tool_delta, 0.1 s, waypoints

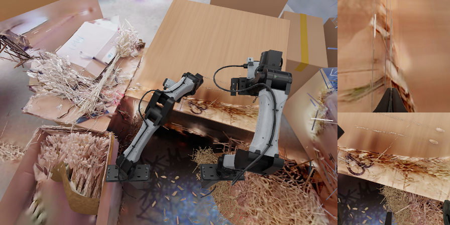R 318 637 457, 1 86 50, 100 0 -2, 98. L 14 920 618, -58 74 35, 39 -14 91, 1. Camera 1455, 1 88 47, 100 -1 0

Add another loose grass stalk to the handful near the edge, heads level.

R500500500 L497489508504504505499
